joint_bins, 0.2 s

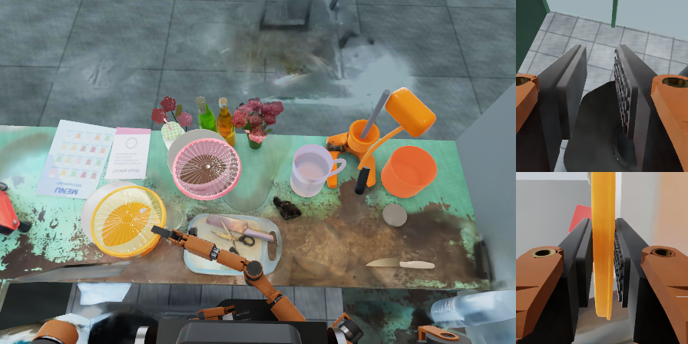R joints 110 -107 -128 -59 96 29 -9, 364 288 224, 34 94 -1, 1 -1 -100, 11. L joints -48 -89 140 -120 1 53 43, 137 10 -30, 18 -69 -71, -97 -26 1, 18. Camera 57 -14 1291, 44 -1 -90, 2 -100 2

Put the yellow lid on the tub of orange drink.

133 131 117 131 144 121 122 0 128 128 128 128 128 128 128 65
